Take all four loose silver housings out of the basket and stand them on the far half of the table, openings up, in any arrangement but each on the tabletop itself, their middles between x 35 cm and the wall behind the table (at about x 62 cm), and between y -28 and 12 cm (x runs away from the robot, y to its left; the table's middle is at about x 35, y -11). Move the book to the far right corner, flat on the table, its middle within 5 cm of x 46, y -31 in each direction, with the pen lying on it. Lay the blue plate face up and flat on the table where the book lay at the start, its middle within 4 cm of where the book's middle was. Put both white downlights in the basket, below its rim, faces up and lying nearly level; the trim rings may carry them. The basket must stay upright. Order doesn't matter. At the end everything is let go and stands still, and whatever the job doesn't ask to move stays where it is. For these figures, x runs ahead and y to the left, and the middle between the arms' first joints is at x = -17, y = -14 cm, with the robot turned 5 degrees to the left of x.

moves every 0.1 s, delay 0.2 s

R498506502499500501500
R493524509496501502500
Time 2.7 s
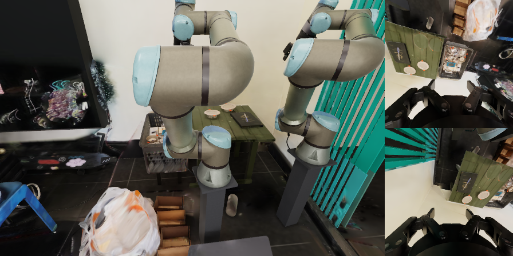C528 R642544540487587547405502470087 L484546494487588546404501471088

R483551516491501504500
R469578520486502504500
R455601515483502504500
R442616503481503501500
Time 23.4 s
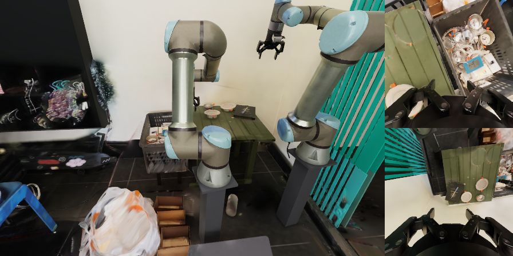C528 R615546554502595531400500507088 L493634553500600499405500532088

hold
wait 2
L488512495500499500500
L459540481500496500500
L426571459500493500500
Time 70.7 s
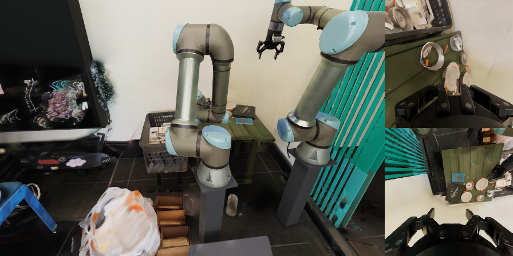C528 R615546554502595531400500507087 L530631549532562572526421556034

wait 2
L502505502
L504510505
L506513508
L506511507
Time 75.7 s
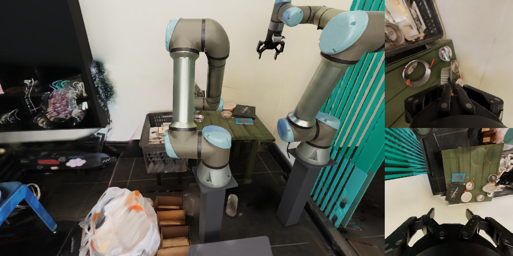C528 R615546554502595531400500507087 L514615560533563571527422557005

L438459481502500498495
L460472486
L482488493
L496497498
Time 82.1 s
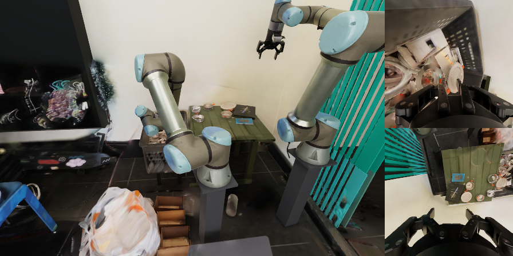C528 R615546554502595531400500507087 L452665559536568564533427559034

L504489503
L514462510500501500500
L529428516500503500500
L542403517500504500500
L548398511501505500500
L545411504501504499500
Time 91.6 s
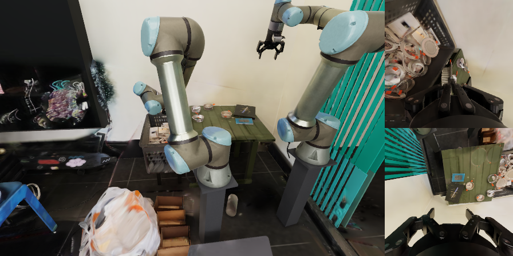C528 R615546554502595531400500507087 L471629536552562559541421546005

L488568494
L493544494
L497520497
L499506499
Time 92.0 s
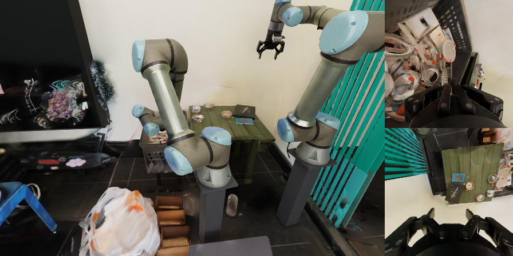C528 R615546554502595531400500507087 L465655535550561561539421547005

hold
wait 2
L499505498
L498509497
L497509496
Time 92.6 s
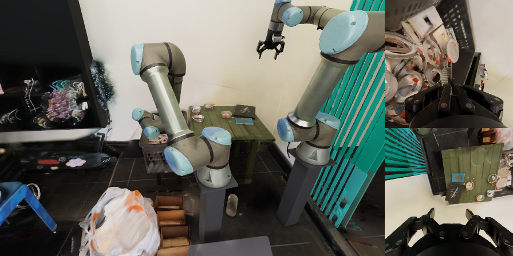C528 R615546554502595531400500507087 L465656534550561561539421547005

L496506496
L497503497500499501529
L499502499500499500529
L500501500500500500529
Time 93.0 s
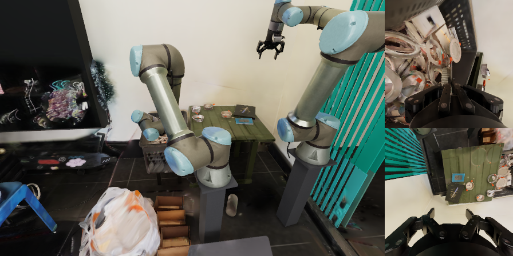C528 R615546554502595531400500507087 L464659533550561561539421547005

L500501500500500500517
L500500500500500500505
hold
hold
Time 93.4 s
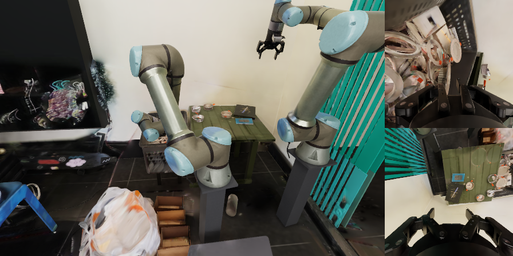C528 R615546554502595531400500507087 L464659533550561561539421548034

hold
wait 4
L497505497499500501500
L493509494498500502500
L490512492497500502500
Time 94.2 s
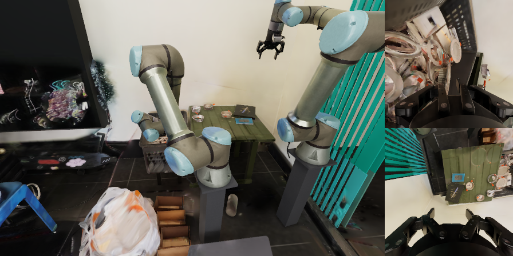C528 R615546554502595531400500507087 L463660532550562561539421548034

L490512492497500502500
L491513492
L492512492498500502500
L493512493
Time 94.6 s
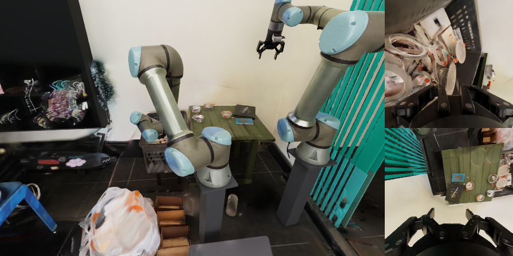C528 R615546554502595531400500507087 L461664530548565559541424550034

L494512495498500501500
L494513495
L495512496498500501500
L496511496
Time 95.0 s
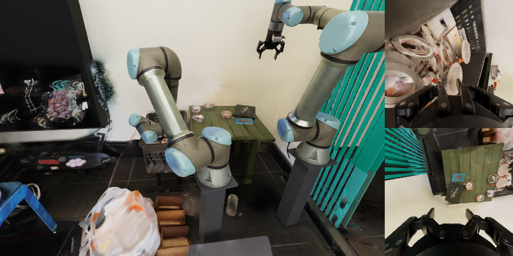C528 R615546554502595531400500507087 L458668528548566558542425551034

L497510497
L497509497499500501500
L497507497
L495500495500500501540
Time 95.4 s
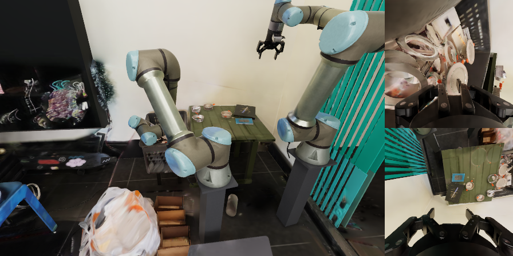C528 R615546554502595531400500507087 L457671527547568557543426552034

L493494492500500500540
L492489490500499500540
L492488490500499500540
L494492493500500500529
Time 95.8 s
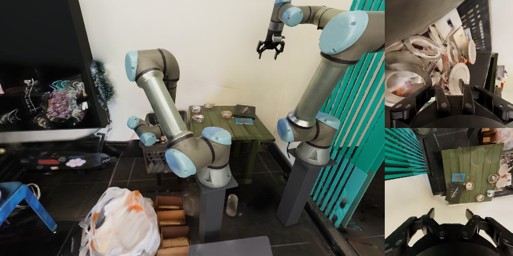C528 R615546554502595531400500507087 L455670525547568556543427553059

L496495497500500500517
L499498500500500501505
hold
hold
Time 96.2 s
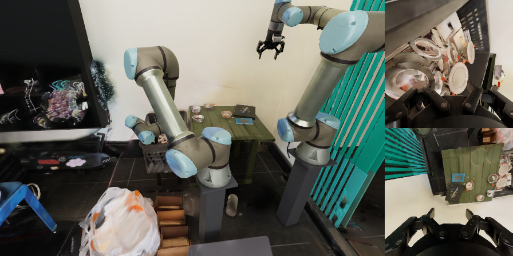C528 R615546554502595531400500507087 L454668523547568556543427553088

hold
hold
L497494499
L492480497
L485460494
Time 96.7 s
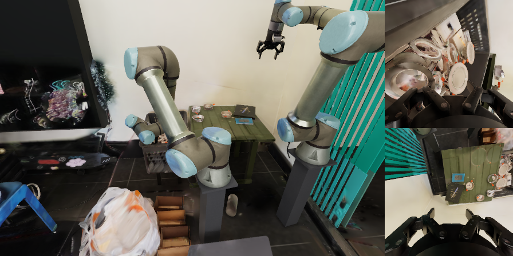C528 R615546554502595531400500507087 L454668523546568556543427553088

L481441490
L480430485
L483426480
L488431478
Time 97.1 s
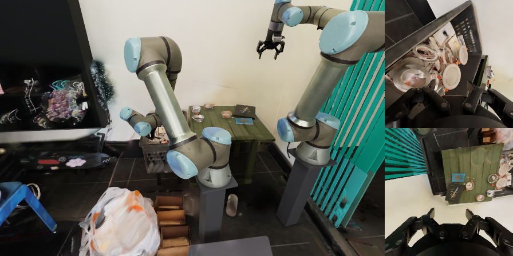C528 R615546554502595531400500507087 L447646518546569556543427553088

L493443479
L497463485
L499483493
L500496499
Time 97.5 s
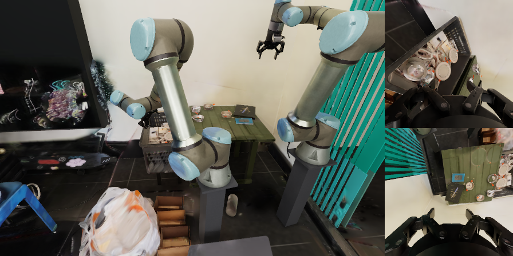C528 R615546554502595531400500507087 L445628512546569556543427553088

hold
hold
hold
hold
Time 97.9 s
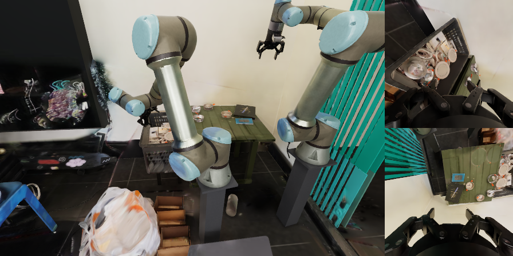C528 R615546554502595531400500507087 L445627512546568556543427553088

hold
hold
hold
hold
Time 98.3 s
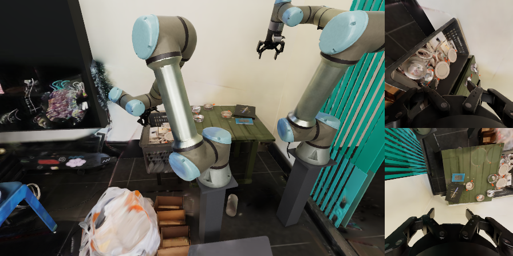C528 R615546554502595531400500507087 L445627512546568557543427553088

hold
hold
hold
hold
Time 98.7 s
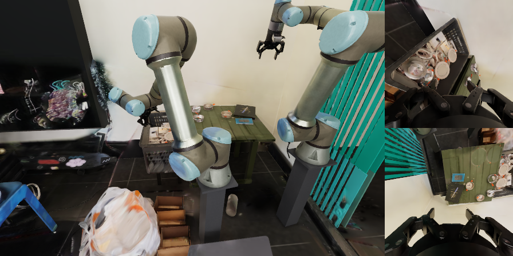C528 R615546554502595531400500507087 L445627512546568557543427553088

hold
hold
hold
hold
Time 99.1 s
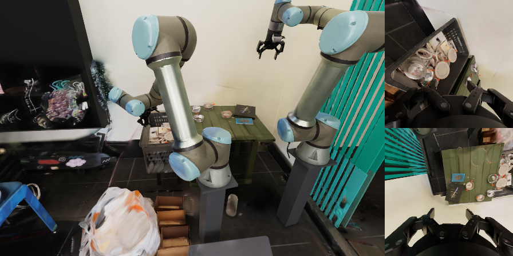C528 R615546554502595531400500507087 L445627512546568556543427553088

done
